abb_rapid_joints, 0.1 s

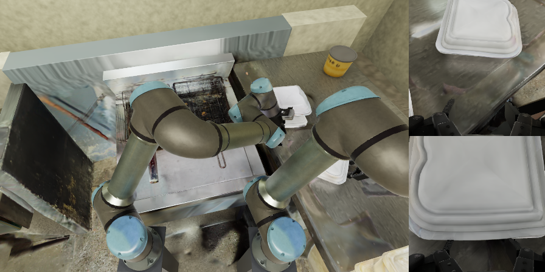R joints 19 -71 113 -120 -79 43, 324 -634 32, 12 25 -96, 91 -42 0, 69. L joints 36 -54 87 -141 -115 -124, 451 -342 91, -20 -46 -87, -92 39 1, 69. Camera -150 -7 982, 57 2 -82, 1 -100 -1
T_ROB_R: MoveAbsJ [18.5,-70.7,112.9,-120.4,-79.4,43.1], vmax, fine, tool0;
T_ROB_R: g_MoveTo 68.6;
T_ROB_L: MoveAbsJ [36.2,-53.8,87.4,-140.5,-115.3,-124.2], vmax, fine, tool0;
T_ROB_L: g_MoveTo 68.6;

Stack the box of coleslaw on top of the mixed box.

T_ROB_R: MoveAbsJ [18.6,-69.5,111.6,-116.6,-76.8,40.9], vmax, fine, tool0;
T_ROB_R: g_MoveTo 68.7;
